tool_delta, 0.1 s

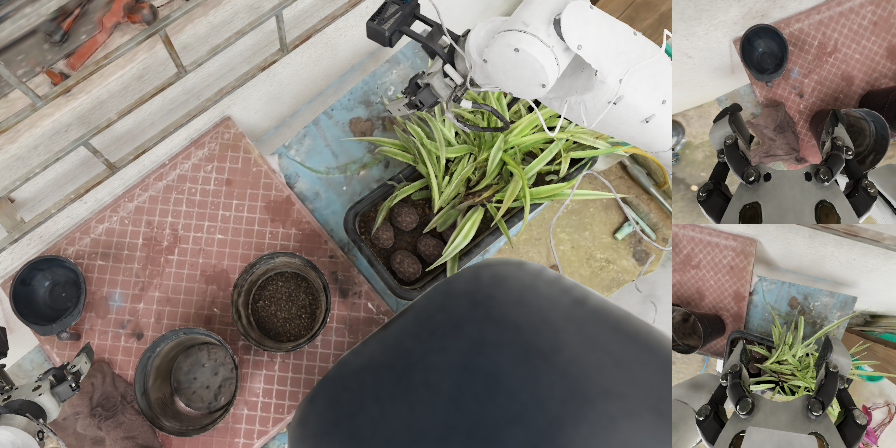R 106 739 380, -43 87 25, 59 6 80, 96. L -399 820 -4, -16 81 56, 94 -5 34, 102. Camera 1040, 0 97 23, 100 0 0

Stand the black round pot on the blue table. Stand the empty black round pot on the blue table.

R497469504504478503481 L493505495498478501484
